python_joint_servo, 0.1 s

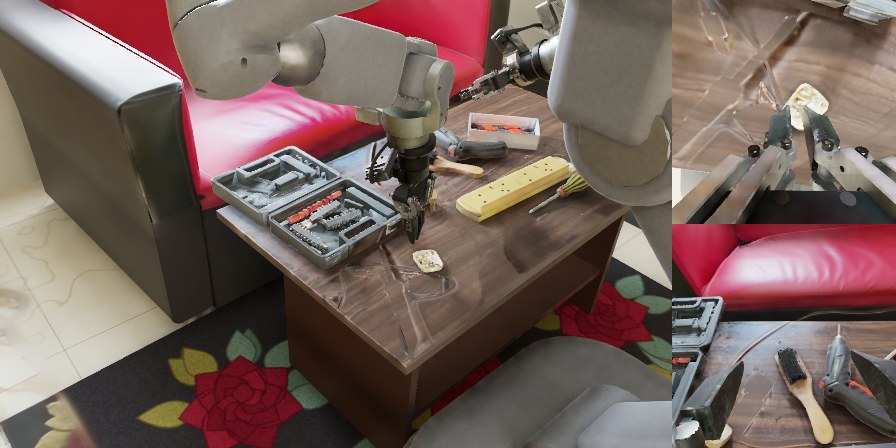R joints -90 68 24 115 19 -27 8, 423 -209 190, 81 13 -58, 16 -99 1, 88. L joints 11 -57 71 -99 -140 -2 -64, 270 60 58, -5 -7 -100, 29 -96 6, 12. Camera -305 683 705, 63 -50 -59, -62 -79 0
right.servo_j([-1.567, 1.195, 0.421, 2.010, 0.335, -0.473, 0.139])
right.gripper.move(0.088)
left.servo_j([0.192, -1.001, 1.240, -1.727, -2.447, -0.037, -1.115])
left.gripper.move(0.012)

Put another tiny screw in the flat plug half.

left.servo_j([0.168, -0.905, 1.174, -1.640, -2.543, 0.074, -1.022])
